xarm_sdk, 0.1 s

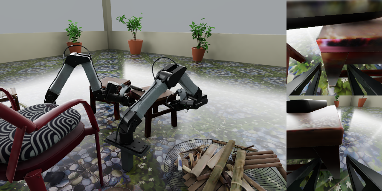R 483 -327 172, 39 85 -34, 91 -42 -2, 63. L 383 -49 174, 85 -40 -35, -43 -90 0, 62. Camera -529 -705 661, 79 49 -37, 52 -85 0
right.set_servo_cartesian([483.2, -326.9, 172.1, -177.5, -69.9, 62.7])
right.set_gripper_position(546)
left.set_servo_cartesian([383.0, -48.7, 173.6, -179.4, -69.4, -26.1])
left.set_gripper_position(539)

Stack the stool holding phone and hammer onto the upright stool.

right.set_servo_cartesian([483.2, -326.9, 170.4, -176.7, -69.8, 61.9])
right.set_gripper_position(506)
left.set_servo_cartesian([383.0, -48.7, 173.8, -179.4, -69.4, -26.0])
left.set_gripper_position(502)
